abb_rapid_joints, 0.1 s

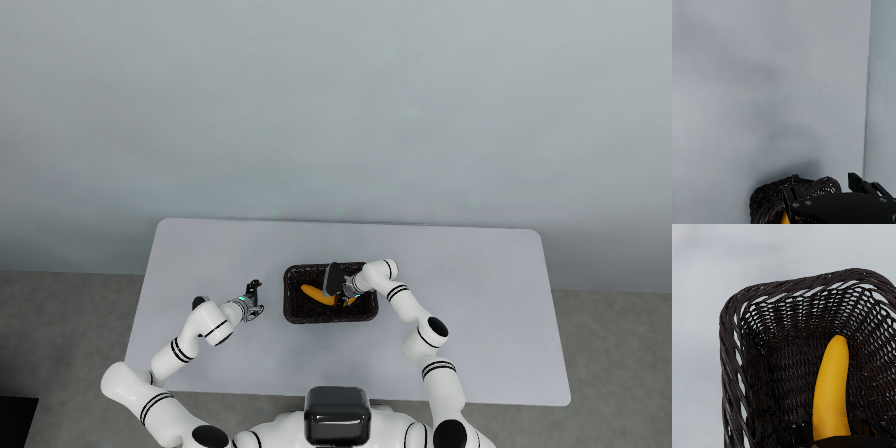R joints 71 113 71 27 71 -64 -242, 410 -12 42, 3 40 -92, 98 -20 -5, 54. L joints -33 -78 109 116 -50 -85 -143, 386 210 193, 44 -11 -89, 90 -3 44, 61. Camera 57 -10 1371, 42 -1 -91, -4 -100 0
T_ROB_R: MoveAbsJ [71.0,113.0,71.1,26.7,71.1,-63.8,-241.9], vmax, fine, tool0;
T_ROB_R: g_MoveTo 53.7;
T_ROB_L: MoveAbsJ [-32.6,-78.1,108.6,115.8,-50.2,-85.3,-142.5], vmax, fine, tool0;
T_ROB_L: g_MoveTo 60.9;

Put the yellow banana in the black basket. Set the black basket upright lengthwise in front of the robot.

T_ROB_R: MoveAbsJ [68.2,108.1,70.3,39.5,69.9,-69.6,-234.5], vmax, fine, tool0;
T_ROB_R: g_MoveTo 54.4;
T_ROB_L: g_MoveTo 62.0;
